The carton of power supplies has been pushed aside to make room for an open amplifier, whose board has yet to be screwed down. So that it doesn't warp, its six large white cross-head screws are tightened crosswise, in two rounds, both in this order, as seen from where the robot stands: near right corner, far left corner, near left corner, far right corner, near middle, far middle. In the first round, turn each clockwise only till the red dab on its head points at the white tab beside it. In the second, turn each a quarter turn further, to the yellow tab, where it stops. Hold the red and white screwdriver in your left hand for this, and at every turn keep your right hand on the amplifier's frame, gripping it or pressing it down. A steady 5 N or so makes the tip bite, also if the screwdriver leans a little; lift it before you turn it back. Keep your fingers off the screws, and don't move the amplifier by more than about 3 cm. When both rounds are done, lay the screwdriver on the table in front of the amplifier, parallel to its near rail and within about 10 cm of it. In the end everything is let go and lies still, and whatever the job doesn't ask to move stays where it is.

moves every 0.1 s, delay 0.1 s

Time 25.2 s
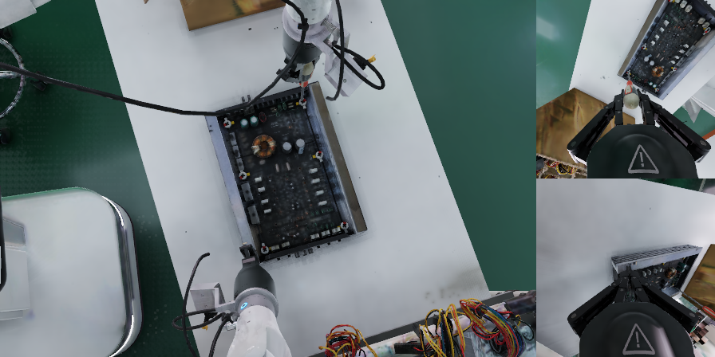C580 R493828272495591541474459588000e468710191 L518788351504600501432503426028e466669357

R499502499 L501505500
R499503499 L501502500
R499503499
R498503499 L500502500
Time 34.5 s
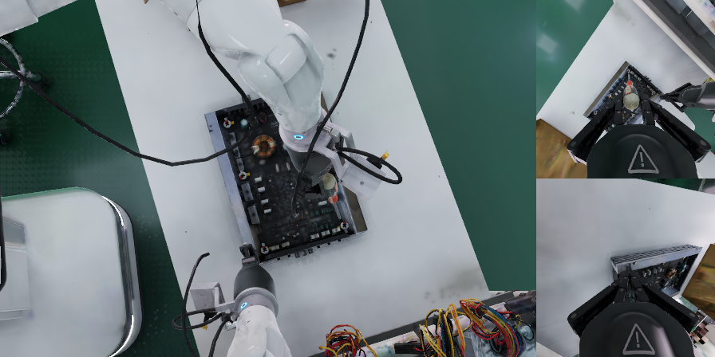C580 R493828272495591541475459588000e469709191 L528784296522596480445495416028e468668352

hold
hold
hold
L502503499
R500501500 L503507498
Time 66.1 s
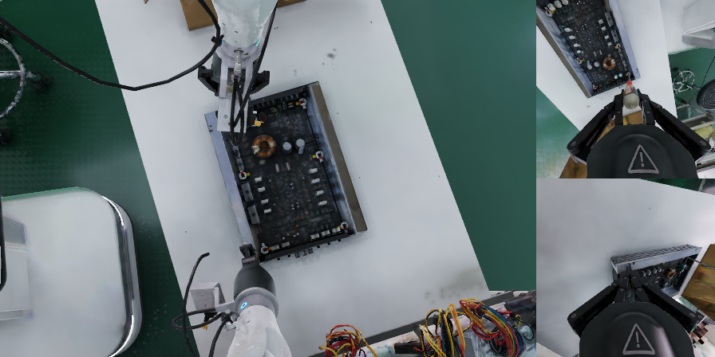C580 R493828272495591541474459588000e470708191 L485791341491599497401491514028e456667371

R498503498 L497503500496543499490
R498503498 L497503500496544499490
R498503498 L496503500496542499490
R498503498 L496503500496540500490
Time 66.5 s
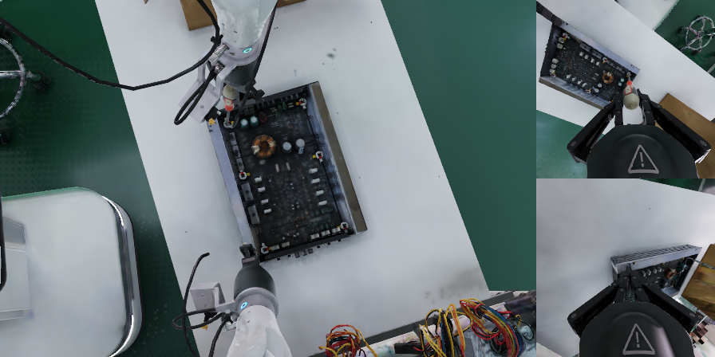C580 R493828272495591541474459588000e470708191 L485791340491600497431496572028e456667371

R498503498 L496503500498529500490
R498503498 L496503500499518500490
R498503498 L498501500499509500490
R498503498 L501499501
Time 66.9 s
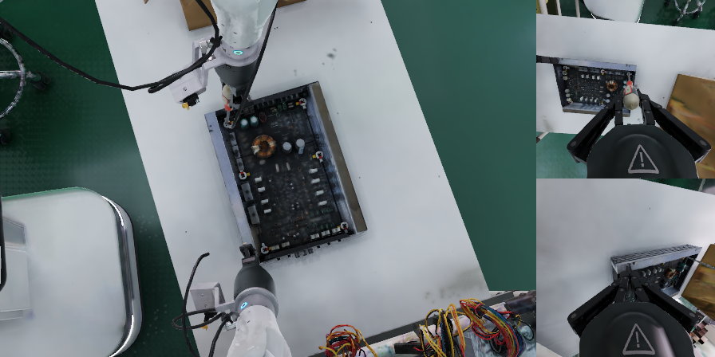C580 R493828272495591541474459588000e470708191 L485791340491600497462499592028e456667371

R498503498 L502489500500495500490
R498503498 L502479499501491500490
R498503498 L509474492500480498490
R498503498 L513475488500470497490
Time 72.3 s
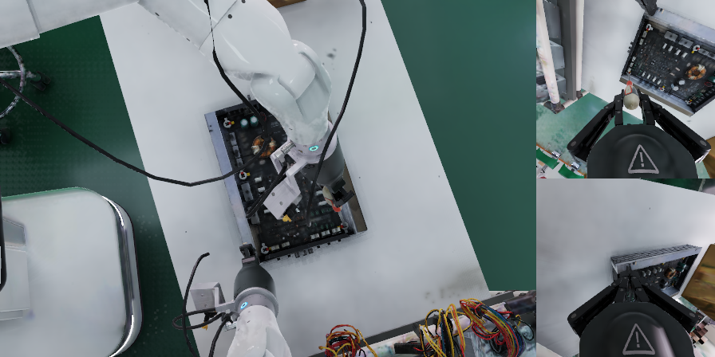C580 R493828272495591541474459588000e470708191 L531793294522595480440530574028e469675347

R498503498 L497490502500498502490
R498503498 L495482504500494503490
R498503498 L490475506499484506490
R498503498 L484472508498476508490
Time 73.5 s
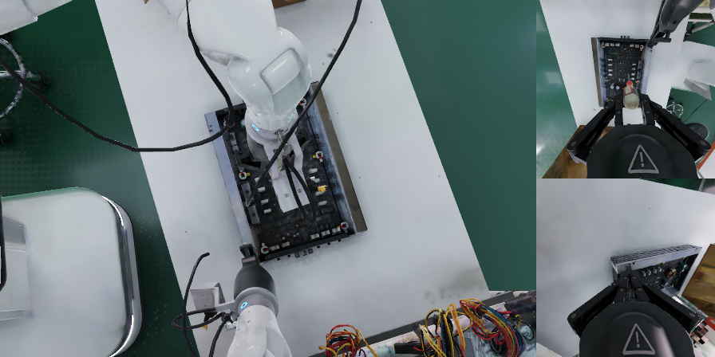C580 R493828272495591541475459588000e470708191 L502780307501600495409499459028e469663350

L471503513505470507490
L480502509503481504490
L492501504502491502490
L497500502
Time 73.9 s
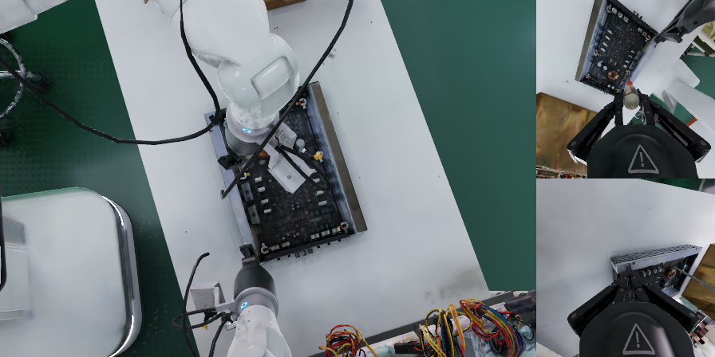C580 R493828272495591541475459588000e470708191 L491782312493600500432495427028e469663351

hold
hold
hold
L500504499
R500501499 L501508499
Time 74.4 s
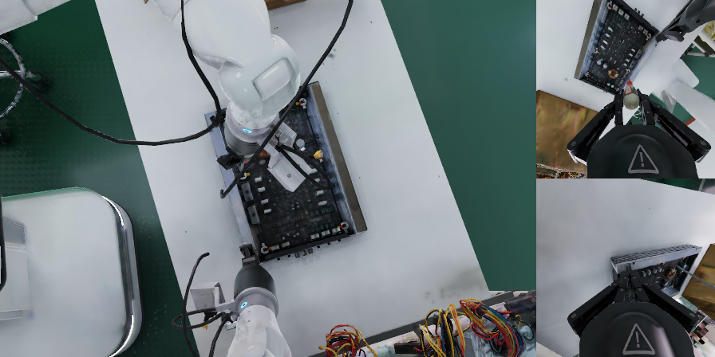C580 R493828272495591541475459588000e470708191 L491782313493600500432495427028e469663350

L502514498
L502517498
R499501499 L501515498
R499502499 L500512499
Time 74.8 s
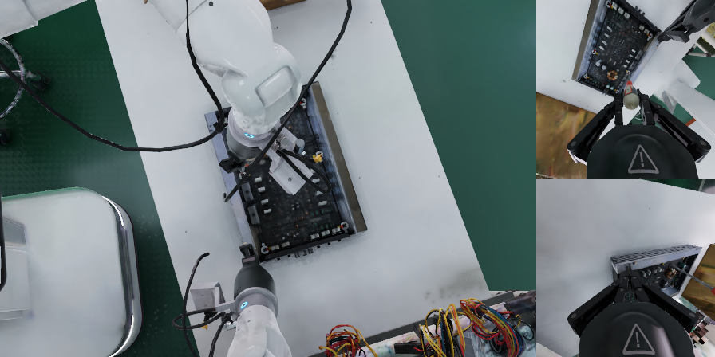C580 R493828272495591541475459588000e470708191 L492787312493600501432495427028e469666349

R499502499 L501508499
R499502499 L501505499
R499502498 L501503499
R499503498 L500502500
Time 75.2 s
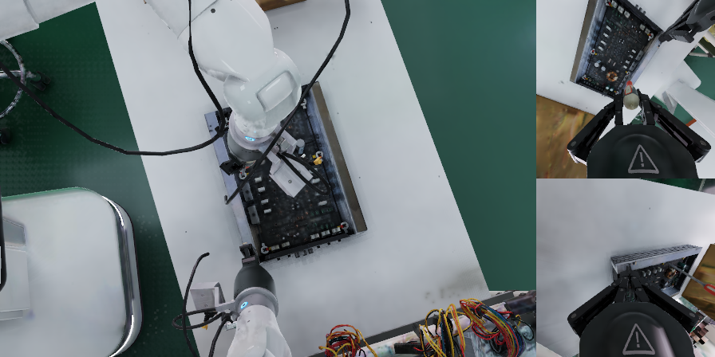C580 R493828272495591541475459588000e470708191 L492789312493600501432495427028e470668349

R498503498 L500503501e500497501
R498503498 L500504501
R498503498 L500503500
R498503498 L500503499
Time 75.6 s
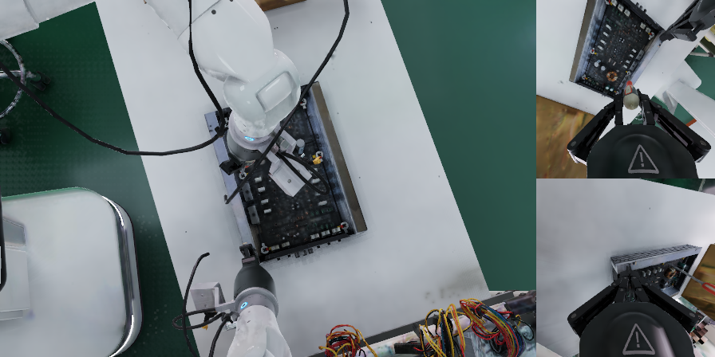C580 R493828272495591541474459588000e470708191 L491790312492600501432495427028e470668348

R498503498 L498505499
R498503498 L497506500
R498503498 L496506501499507500490
R498503498 L495506503499513500490
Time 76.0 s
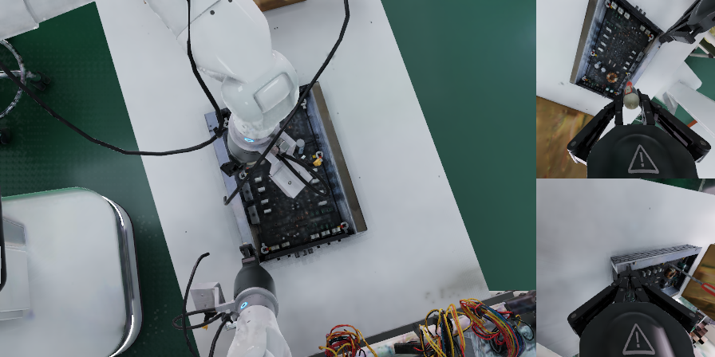C580 R493828272495591541474459588000e470708191 L492791311494600500431496428028e470668349

R498503498 L495506503499525501490
R498503498 L495506503499536501490
R498503498 L495506504498541501490
R498503498 L495506504498544501490
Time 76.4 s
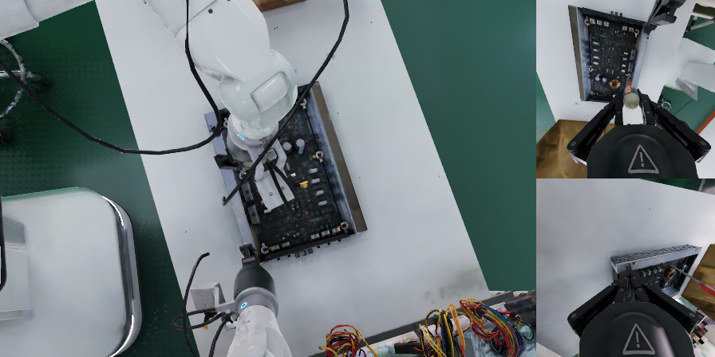C580 R493828272495591541474459588000e470708191 L492791310494600499407494464028e469668349

R498503498 L495506505498543501490
R498503498 L496506505498543501490
R498503498 L496506505498544501490
R498503498 L496506505498543501490
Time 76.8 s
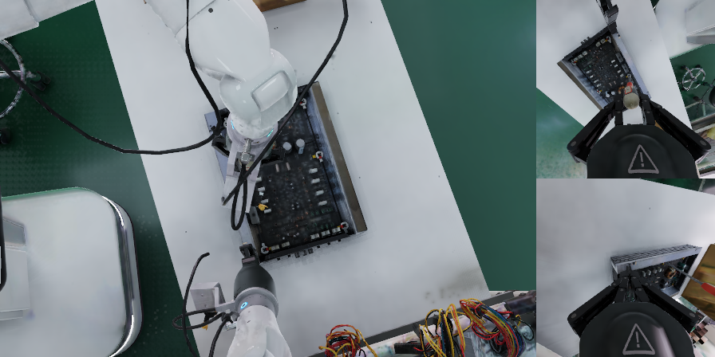C580 R493828272495591541474459588000e470708191 L492790310494600499405494529028e469668349

R498503498 L496506505499541500490
R498503498 L496506504499539500490
R498503498 L497506504499529501490
R498503498 L498504503499518501490
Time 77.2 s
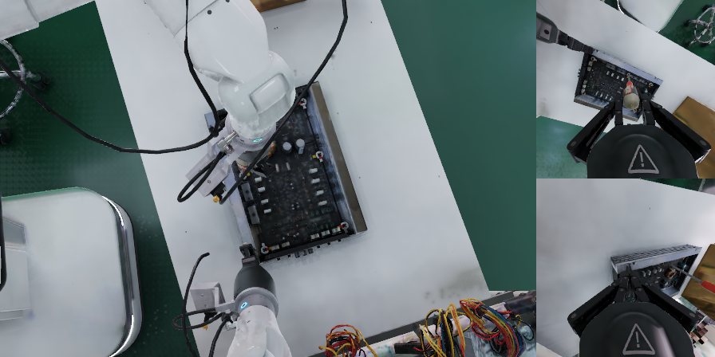C580 R493828272495591541474459588000e470708191 L491791311493600500437496578028e469669349

R498503498 L500501501500508500490
R498503498 L502499500
R498503498 L503491500500499500490
R498503498 L503483501500497500490
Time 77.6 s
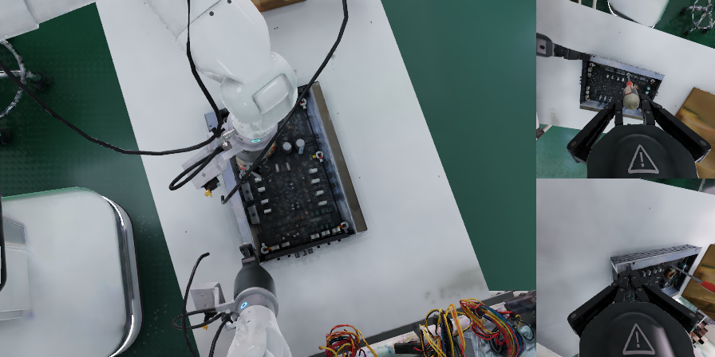C580 R493828272495591541474459588000e470708191 L491791311493600500446496584028e469668349

R498503498 L508477503500490499490
R498503498 L512474506500484498490
R499502498 L525479512500473496490
R499501499 L535486516500465495490
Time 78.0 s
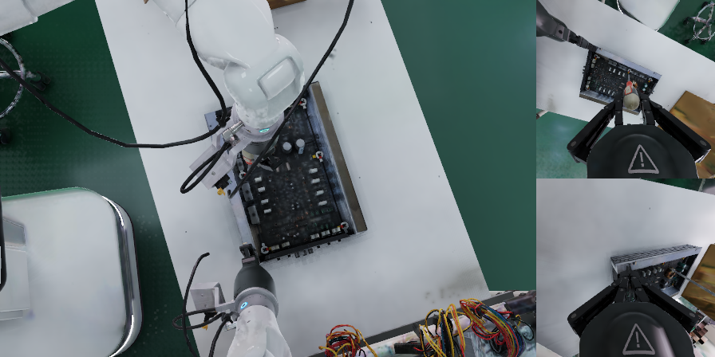C580 R493828272495591541474459588000e470708191 L495782313495600499431497572028e469663350

R500501499 L543494520500461495490
R500500500 L546498520499459495490
L545503519497460495490
L542506517497462495490
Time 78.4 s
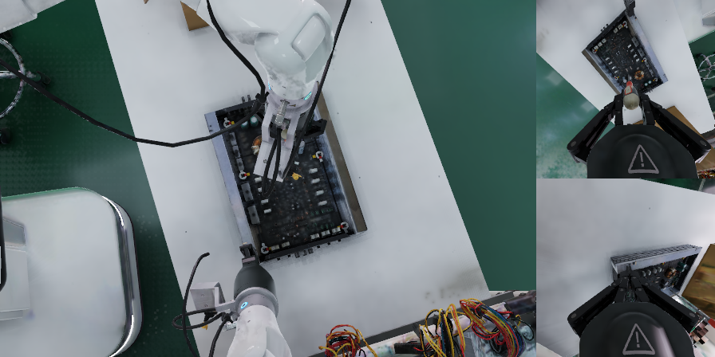C580 R493828272495591541475459588000e470708191 L512780321503600498403503524028e469662350

L531506513498472497490
L521504507498483498490
L509503502498492499490
L503502500
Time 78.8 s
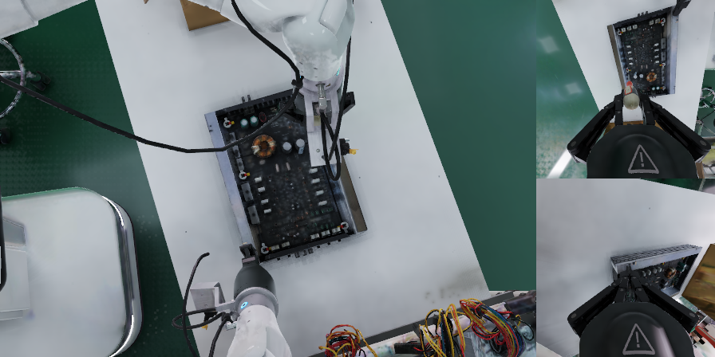C580 R493828272495591541475459588000e470708191 L524782326508600497401507488028e470664348

hold
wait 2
L501504498
R500501499 L501508497
L501513496
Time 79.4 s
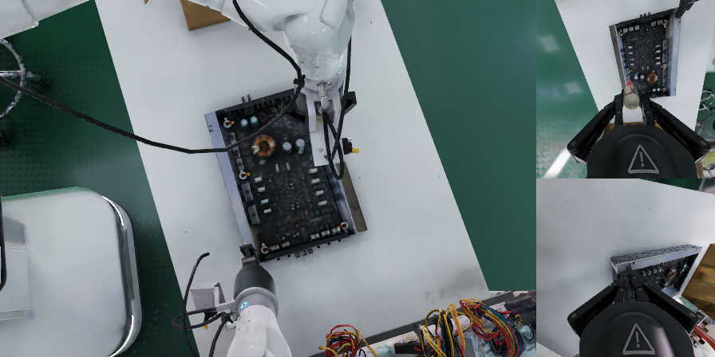C580 R493828272495591541475459588000e470708191 L524783325508600496401507487028e470666348

R499501499 L502516495
R499501499 L502515497
R499502499 L502512497
R499502499 L502508499
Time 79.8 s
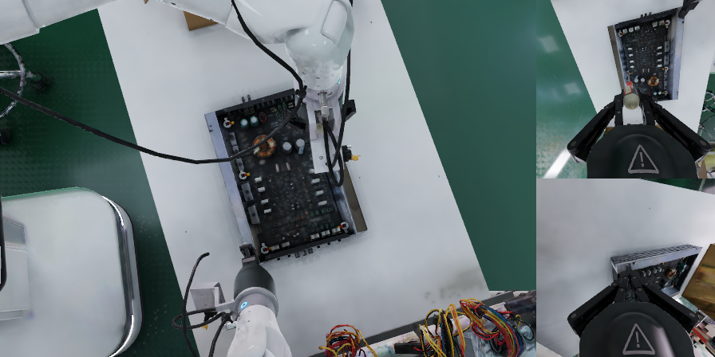C580 R493828272495591541475459588000e470708191 L525788323508600496401507487028e470669346

R499502498 L501505499
R499502498 L501502500
R499503498 L500501501
R498503498 L500502501
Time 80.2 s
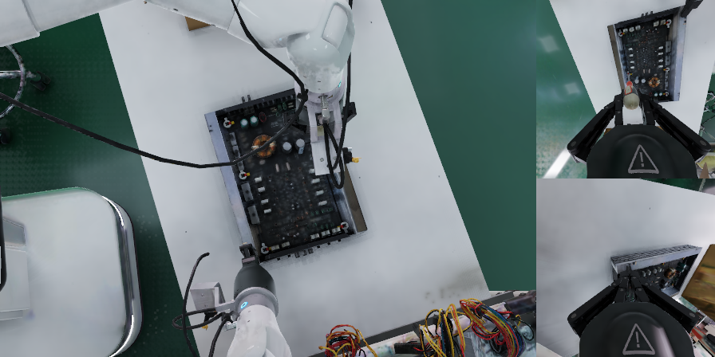C580 R493828272495591541474459588000e470708191 L525790323508600496401507487028e471670345

R498503498 L500503501
R498503498 L500504501
R498503498 L501504501
R498503498 L499505501
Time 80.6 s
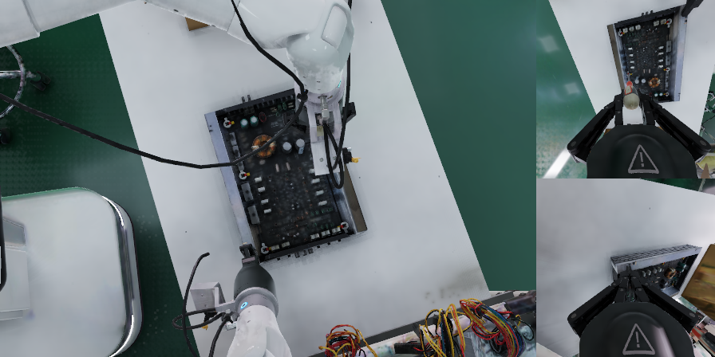C580 R493828272495591541474459588000e470708191 L525791323508600496401507487028e471670345

R498503498 L497505500
R498503498 L497504501501507500490
R498503498 L497504501502513500490
R498503498 L497504501503525499490
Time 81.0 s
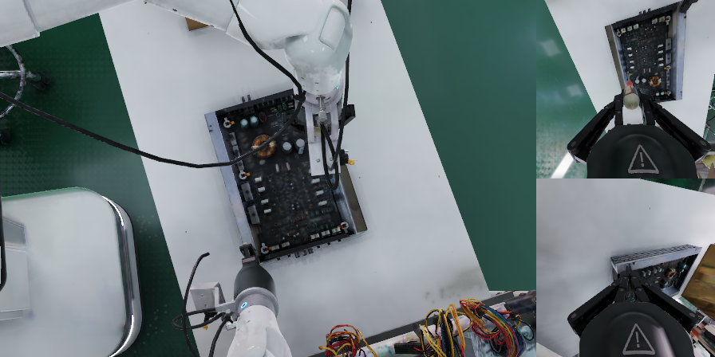C580 R493828272495591541474459588000e470708191 L525791323508600496401508494028e470671345

R498503498 L497504501504537499490
R498503498 L498504502504542499490
R498503498 L498504502504543499490
R498503498 L498504502504543499490
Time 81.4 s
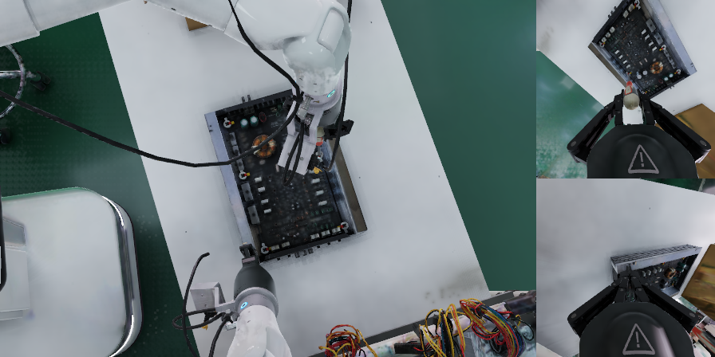C580 R493828272495591541474459588000e470708191 L524791323508600496412509547028e470671346

R498503498 L498504502504544499490
R498503498 L498504502504544499490
R498503498 L498504502504543499490
R498503498 L498504502503541499490e499508500
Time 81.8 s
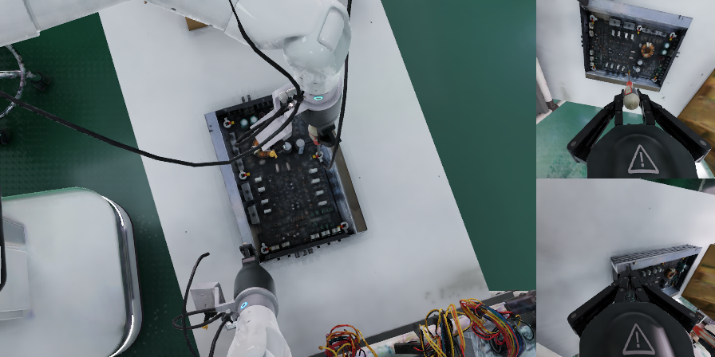C580 R493828272495591541474459588000e470708191 L524791323508600496461507592028e470671346

R498503498 L498504501503540499490e499508500
R498503498 L498504501503528499490
R498503498 L498504500502518500490
R498503498 L500502501501509500490
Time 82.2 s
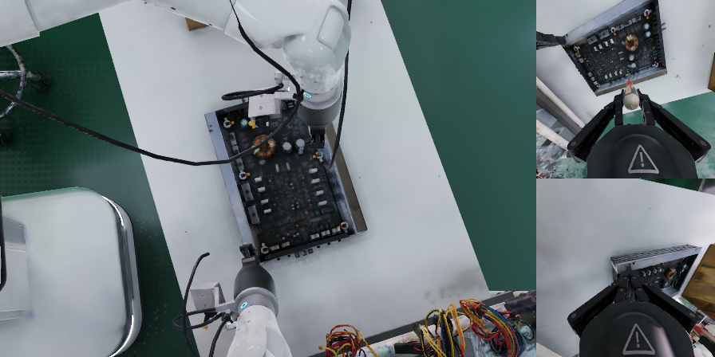C580 R493828272495591541474459588000e470708191 L524791324509600496512503599028e470672346

R498503498 L501499501
R498503498 L500496501
R498503498 L500494501
R498497498 L499484500
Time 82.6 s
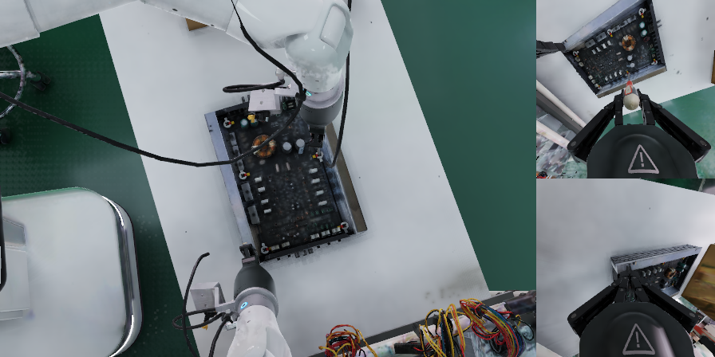C580 R493828272495591541474459588000e470708191 L525791324508600496514502599028e470671346

R498492498500501501500 L498475500500499501490
R499481499503504504514 L498470495497492502490
R502470503506507506507 L496469490494486503490
R501466502509511509508 L494475484491481505490
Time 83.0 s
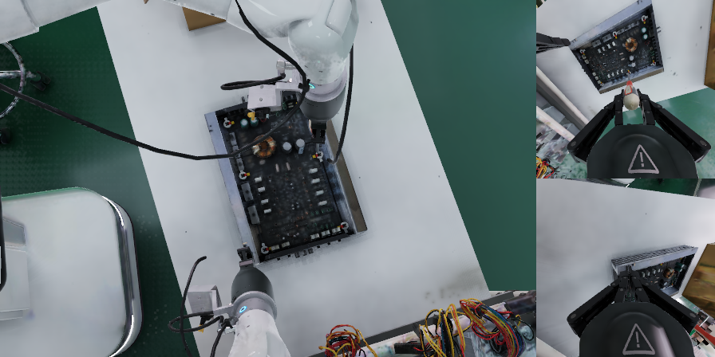C580 R491824271493590542479457588004e469707188 L523781322506600494506505600028e470667346

R499467502510514512500 L494481483489477506490
R499470500511517515511 L492486480487476507490
R498470502513518516509 L491487480486477507490
R498470501513519516513 L489489484487478507490
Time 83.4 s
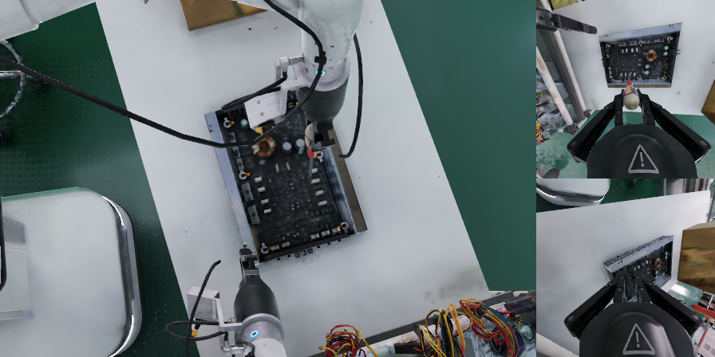C580 R490811271486580558509442581016e466705180 L520773314502597477469522592028e470665349

R498470501513519516509 L487491483486479508490
R500470501513518516513 L482494482485480509490
R500470500513518516510 L479497483485479511490
R500469501513518515514 L474500482485479512490
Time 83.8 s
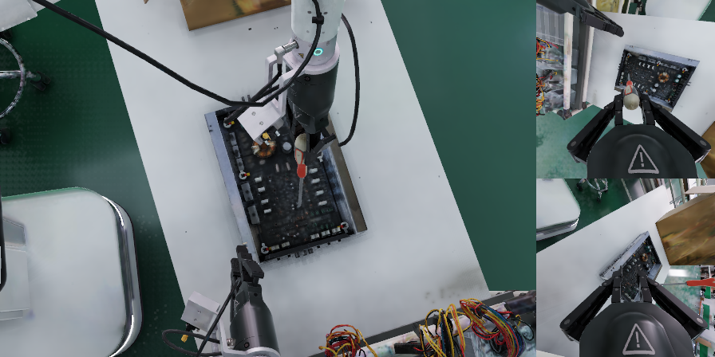C580 R487802271485567573538436567029e461707175 L515770308499592460443532576028e466667356

R500471500512518515509 L472501480486479513490e479513530
R501471500512518516513 L469502480486480513490e474514533
R502470500513518516509 L468502479486479513490
R502472500513518515511 L466504480487480513490
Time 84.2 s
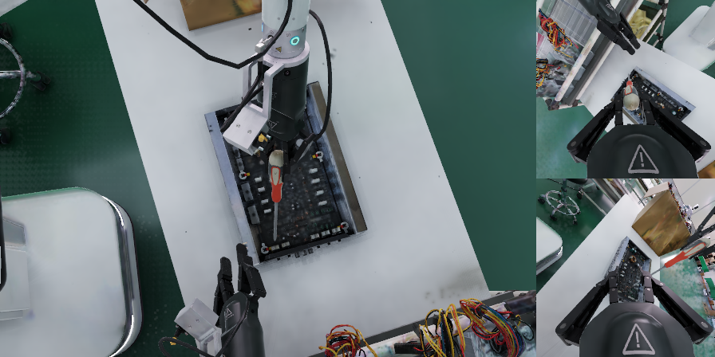C580 R486791271491551586566439543044e453710169 L503771299498582442418531548028e457674368

R503475500512518515507 L467503479488481511490
R505479502512518515506 L476502484491486507490
R509482504512518514500 L483501490495492504490
R510485505512518515500 L494499495498496502490
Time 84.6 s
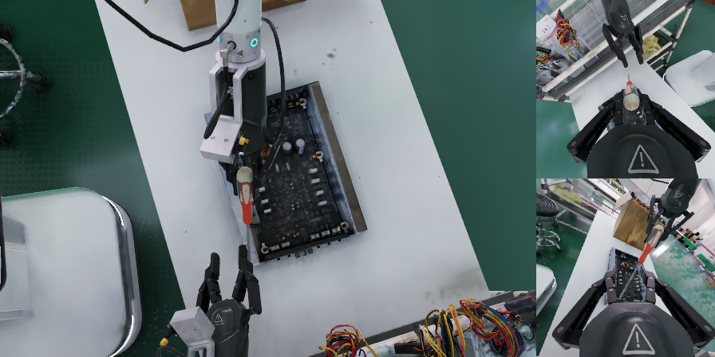C580 R485783272503535594586452515053e442713165 L492772292501573431406524523028e444680379

R511486506512518515500 L498499498
R510487507511516513500
R509488506509514511500
R509490504506511507500
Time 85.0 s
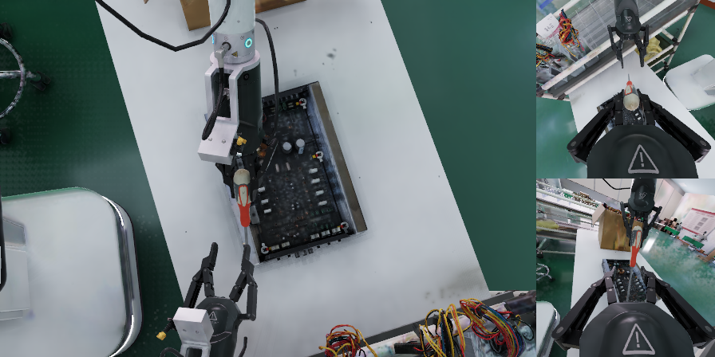C580 R486779274518523596595470489054e432718164 L491772291502572431405523521028e442681380

R508493501504507504500
R508496499502504502500
R508497499
R506496500
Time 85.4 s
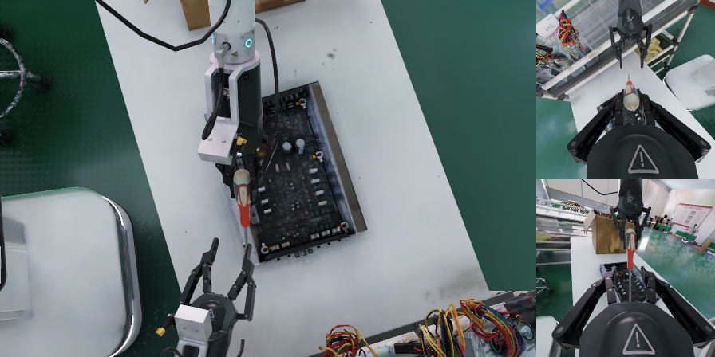C580 R487777275524520595595477481054e427719164 L491772291502572431405523521028e442681380

R506496500
R507497499
R505498499
R503498500
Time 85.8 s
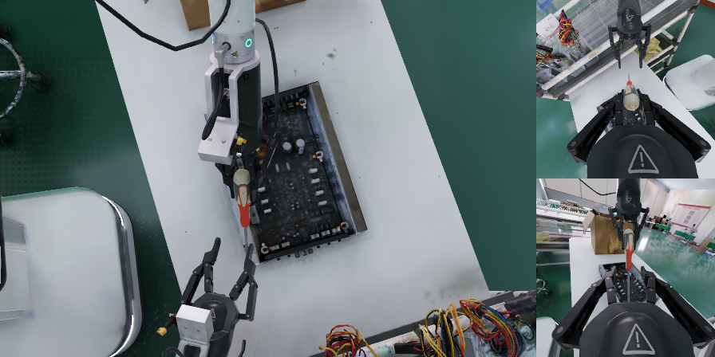C580 R488777274525520595595477480054e427719164 L491772291502572431405523521028e442681380

R501498500
hold
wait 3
R502502508
R504503516
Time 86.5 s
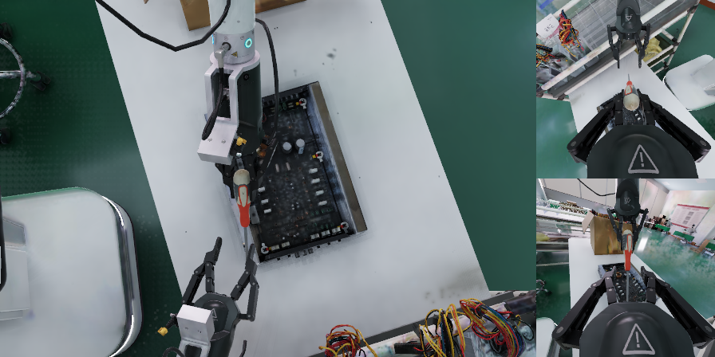C580 R489777275525519595595477479054e427719164 L491772291502572431405523521028e442681380

R505504530501500500494
R506506537501500501494
R504504532501500501492
R503502521501500500495
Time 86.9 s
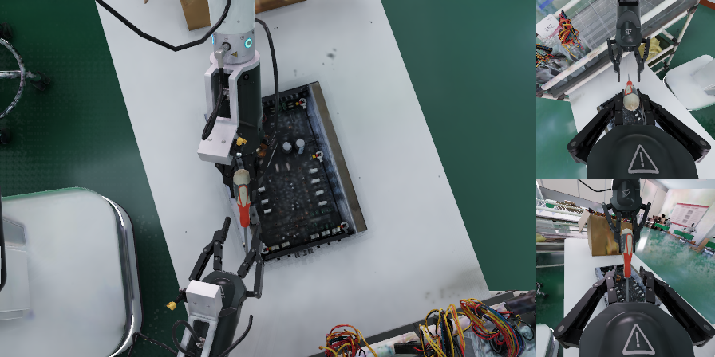C580 R492779285526519595595478478049e429722169 L491772291502572431405523521028e442681380

R501502510500500500460
R499501505500499500460
R498500502500499500465
R500500501500500500479
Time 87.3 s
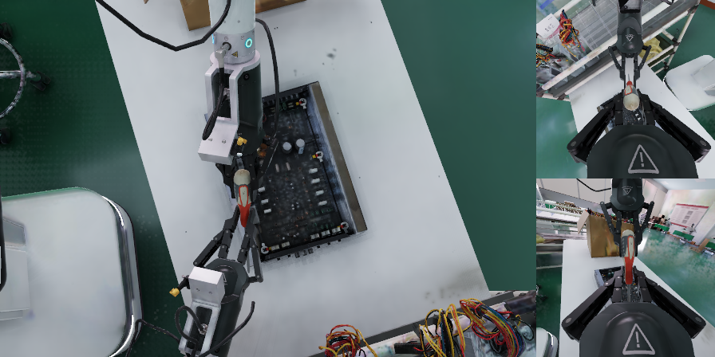C580 R492779288526519595595478478021e430724171 L491772291502572430405523521028e442681380

R499500501500500500479
R499500501500500500479
hold
hold
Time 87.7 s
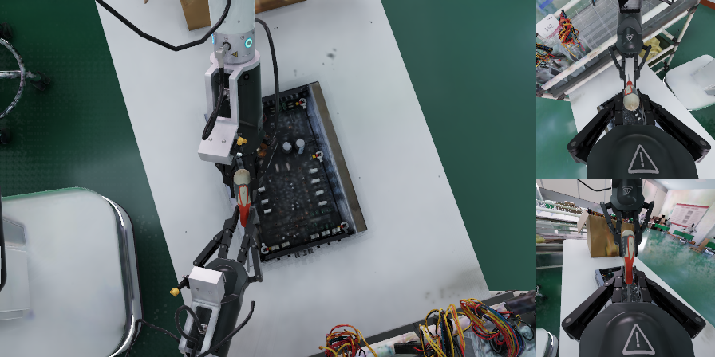C580 R492779289526519595595478478021e430724171 L491772291502572431405523521028e442681380

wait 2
L499500499500500500527
L499500499500500500527
L500500500500500500524
L502501502500499499508
L501501501
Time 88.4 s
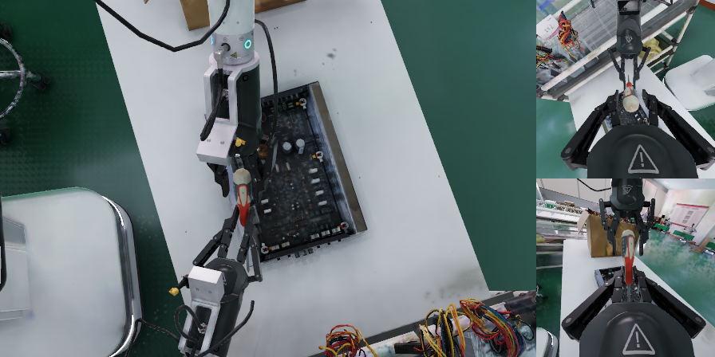C580 R492779289526519595595478478021e430724171 L490772291502572430405523521053e442681380

L501500501
L502500501
hold
L500496504
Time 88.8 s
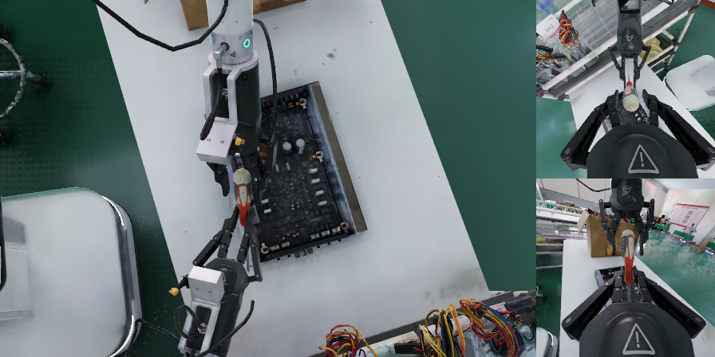C580 R492779289526519595595478478021e430724171 L491772291503572430405523520054e441680381

L500491508
L500482517500500500508
L500475524500500500508
R498504501498498501490 L500471528500499500511
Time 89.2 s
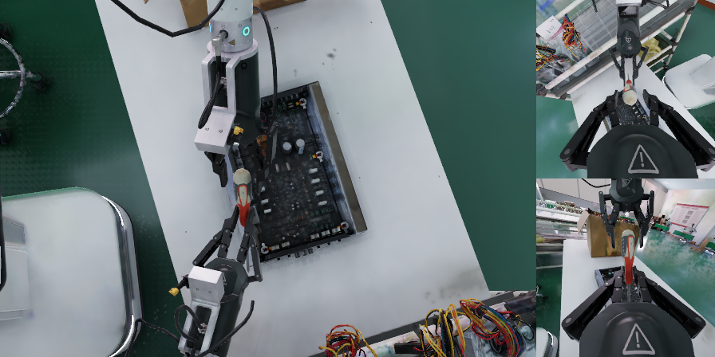C580 R492779289526519595595478478021e430724171 L490767296502572431405524521058e440678382

R495509502496497501490 L499471527500499500507
R489519504490494502490 L500479520500500500506
R483528506485492504490 L500486513
R480534506481490503490 L499493506
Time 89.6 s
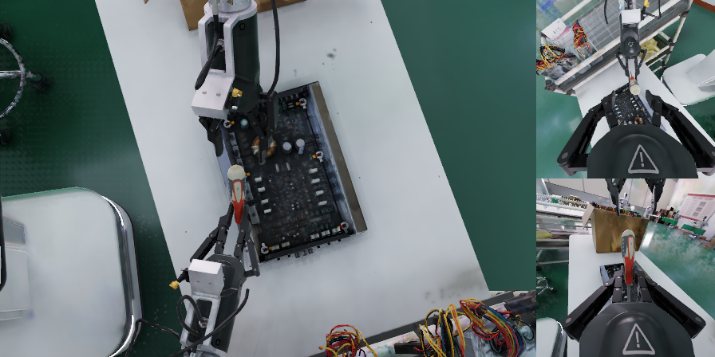C580 R488784291519528594597481486021e434721170 L490758305502572431405523521068e438673384

R478539505479489503490 L500497502
R477541506478488503490
R479540506478487502490
R479538509479487502490
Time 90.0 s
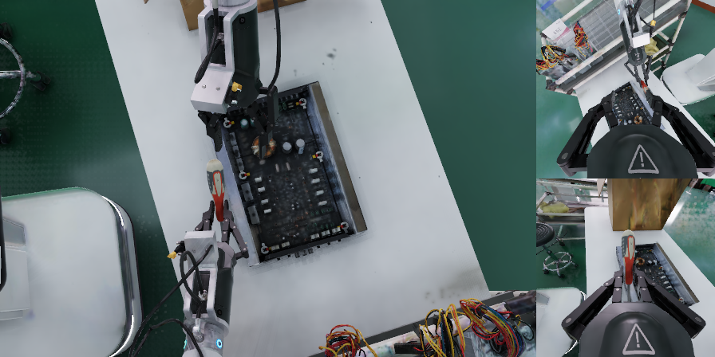C580 R478800293502555583599489505021e450711170 L490757306502572431405523521068e438672385

R478537511480487502490
R480540512483487501490
R483544512485488500490 Le500494501
R485546511489492501490 Le500493501
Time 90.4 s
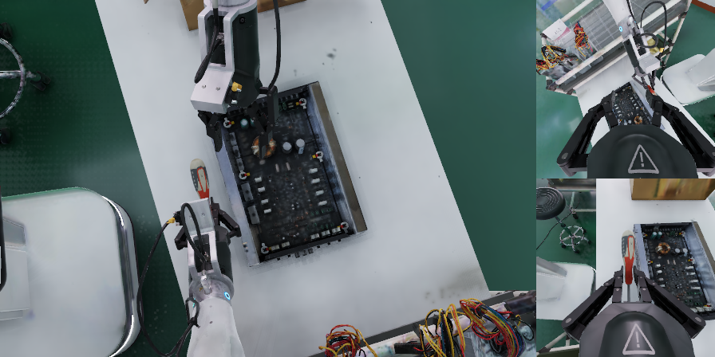C580 R471817296488575565598497522021e471704187 L490757306502572431405523521068e438672385

R487545512492494500490
R491539507495498501490
R492532507497498500490e484526522
R496522504e486520512
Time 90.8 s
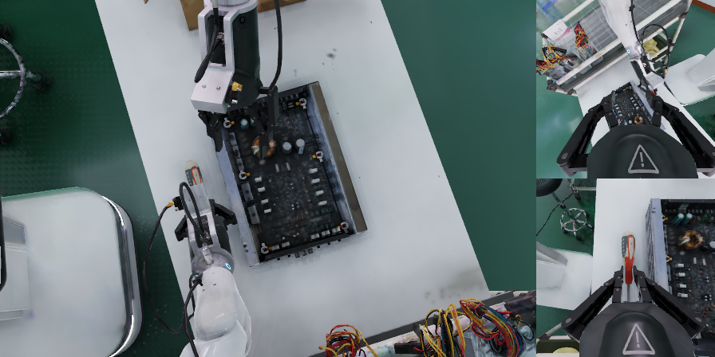C580 R467834299484582555596500528021e472710203 L490757306502572431405523521068e439671385

R496515502
R499508501
R499505501499501500490
R499502501
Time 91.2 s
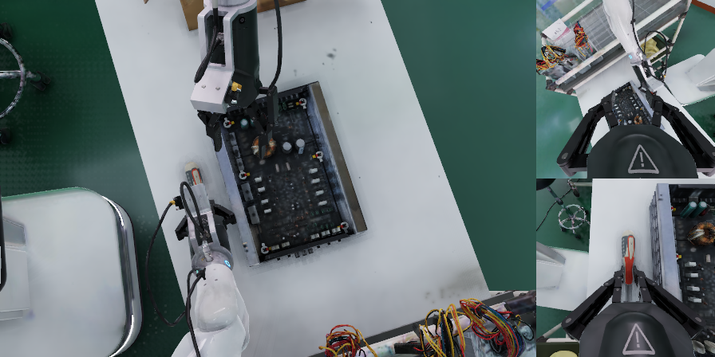C580 R466840299484582554596501528021e468715206 L490757306502572431405523521068e439670385

hold
hold
hold
hold
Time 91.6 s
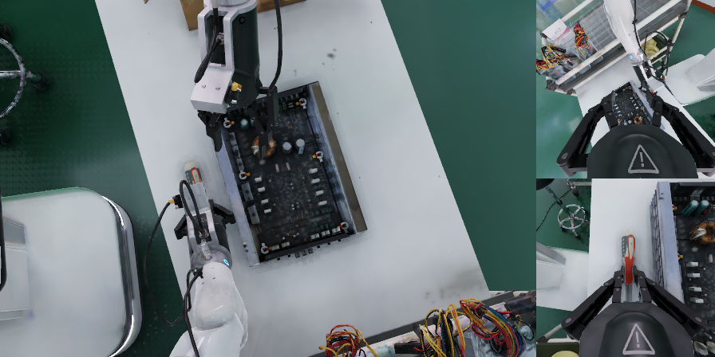C580 R466840299484583554596501528021e468715207 L490757306502572431405523521068e439670385

hold
R500500500500500499524
R500500500500500499524
R501500499500500500521
R502501497500500500506
hold
